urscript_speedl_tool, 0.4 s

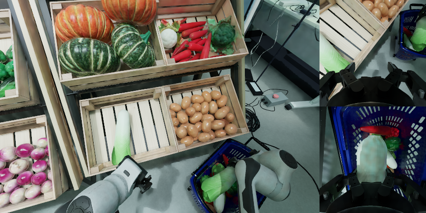R 434 845 214, -15 98 11, 59 18 -78, 62. L -58 665 170, 31 81 50, 78 8 -62, 85. Camera 1246, 3 79 61, 100 -3 0

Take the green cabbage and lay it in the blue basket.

speedl(in_tool([0.037, 0.012, 0.110, -0.03, -0.04, 0.01]), a=5) # right
rq_move(189) # right
speedl(in_tool([-0.002, -0.065, 0.012, 0.23, 0.03, -0.28]), a=5) # left
rq_move(0) # left
